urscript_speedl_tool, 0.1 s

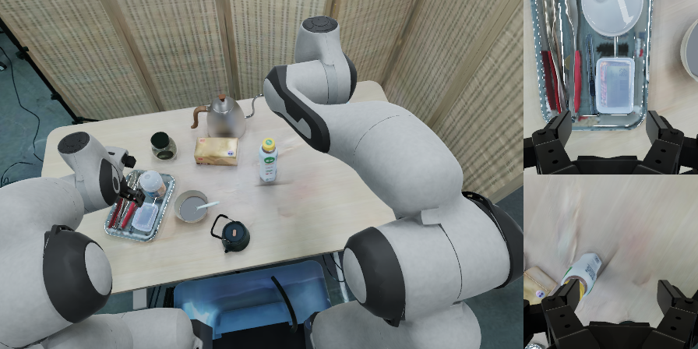R 109 761 571, 0 100 0, 63 0 -77, 70. L -422 938 420, 0 100 1, 98 0 -21, 67. Camera 1096, -1 88 48, 100 1 0

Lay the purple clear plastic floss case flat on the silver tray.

speedl(in_tool([0.000, 0.000, 0.000, 0.00, 0.00, 0.00]), a=5) # right
rq_move(46) # right
speedl(in_tool([-0.017, -0.034, -0.114, 0.00, 0.00, 0.00]), a=5) # left
rq_move(51) # left
